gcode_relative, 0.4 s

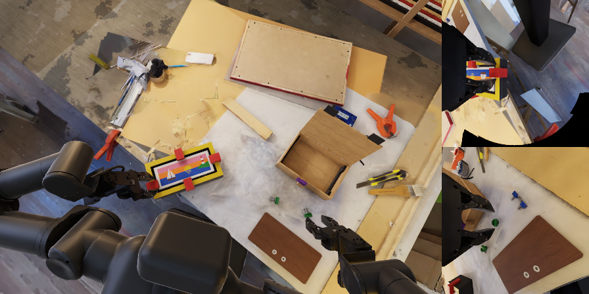R 275 -367 55, 34 18 -92, -47 88 0, 49. L 179 232 82, 22 -25 -94, 76 65 0, 43. Camera 158 -38 957, 27 9 -96, 36 -93 1

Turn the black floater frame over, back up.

T1 G91 G1 X0.0 Y0.0 Z0.0 A0.0 B0.0 C0.0 S48.2
T2 G91 G1 X0.6 Y0.5 Z62.6 A0.2 B0.1 C-0.1 S76.3
